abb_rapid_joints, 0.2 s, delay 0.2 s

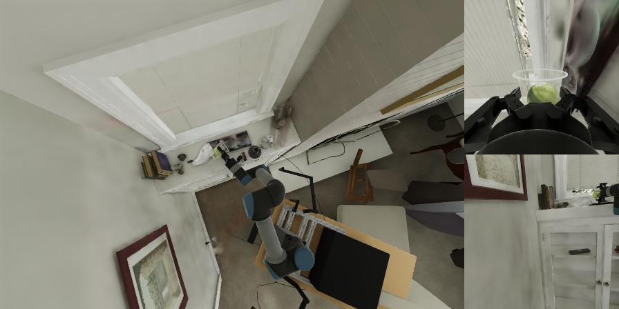R joints -226 -24 89 -246 -70 93, 701 -411 88, 90 -44 0, 3 5 -100, 85. Camera 513 -188 1393, 7 -17 -98, -92 -38 0
MoveAbsJ [-225.9,-23.6,89.0,-245.6,-70.2,93.5], vmax, fine, tool0;
g_MoveTo 84.8;

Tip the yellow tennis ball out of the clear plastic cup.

MoveAbsJ [-225.9,-23.6,89.1,-245.3,-70.3,95.1], vmax, fine, tool0;
g_MoveTo 84.7;
